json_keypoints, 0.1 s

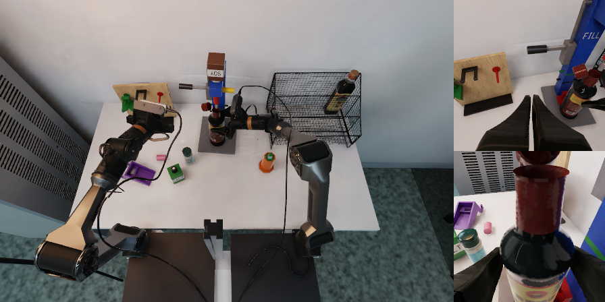R 437 24 152, 23 91 -35, 97 -23 3, 72. L 355 201 316, 84 -22 -50, -26 -97 -1, 0. Camera -110 0 965, 46 -2 -89, 0 -100 2
{"right": {"points": [409.4, -84.5, 194.4, 391.8, 35.2, 151.0, 481.6, 13.7, 153.5]}, "left": {"points": [254.5, 227.3, 375.8, 352.7, 191.6, 316.0, 357.9, 210.9, 316.2]}}

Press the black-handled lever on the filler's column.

{"right": {"points": [409.4, -84.5, 194.4, 391.6, 35.3, 151.0, 481.8, 13.7, 153.5]}, "left": {"points": [264.7, 222.8, 371.4, 364.8, 187.0, 314.9, 369.9, 206.3, 315.2]}}
